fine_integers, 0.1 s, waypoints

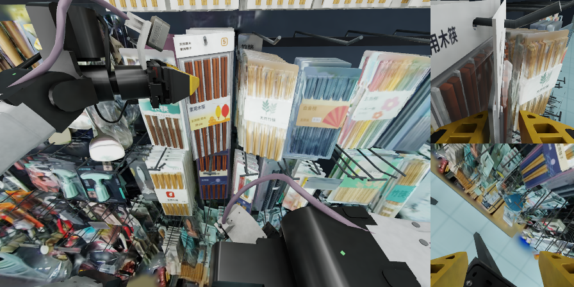R 84 -99 968, 49 9 -86, 63 -73 29, 55. L 286 32 1261, 46 -88 -10, -88 -47 2, 21. Camera -62 -26 1365, 79 3 -61, 2 -100 -1
8399,-9934,96806,27117,11127,7705,5478,28646,3240,126068,16500,-9766,14785,2104

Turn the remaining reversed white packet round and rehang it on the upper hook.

7968,-9943,96166,27270,11257,7330,5507,28590,4640,126404,16883,-9299,15407,2216
